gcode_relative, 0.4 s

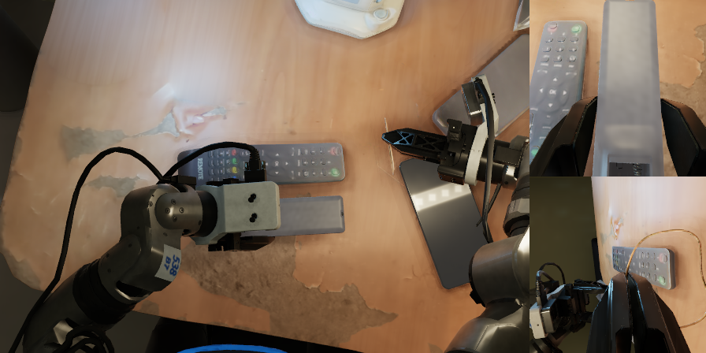R 294 -165 84, 29 89 -34, -12 -32 -94, 2. L 204 -17 62, 1 -67 -74, -100 -4 2, 44. Camera 150 0 861, 13 -2 -99, -1 -100 2

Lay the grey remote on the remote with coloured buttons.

T1 G91 G1 X0.7 Y-0.4 Z0.5 A-0.6 B-0.1 C0.0 S0.0
T2 G91 G1 X-0.2 Y0.1 Z0.1 A0.0 B0.0 C0.0 S0.0
